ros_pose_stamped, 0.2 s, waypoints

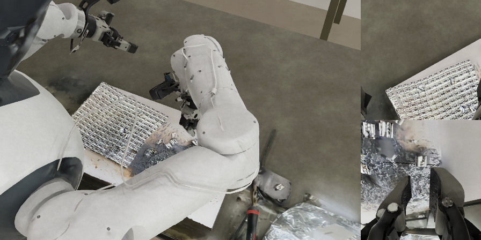R 459 -23 85, -2 0 -100, 100 4 -2, 20. L 455 242 248, 79 -13 -60, -16 -99 1, 120. Camera -89 -545 991, 45 48 -75, 72 -69 0
right_pose: {position: {x: 0.4594, y: -0.0233, z: 0.0846}, orientation: {x: -0.694, y: -0.720, z: 0.009, w: 0.008}}
right_gripper: {position: 0.0196}
left_pose: {position: {x: 0.4552, y: 0.2416, z: 0.2484}, orientation: {x: 0.891, y: -0.069, z: 0.446, w: 0.039}}
left_gripper: {position: 0.1202}

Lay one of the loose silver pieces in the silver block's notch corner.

right_pose: {position: {x: 0.4596, y: -0.0241, z: 0.0778}, orientation: {x: -0.695, y: -0.719, z: 0.009, w: 0.008}}
right_gripper: {position: 0.0187}
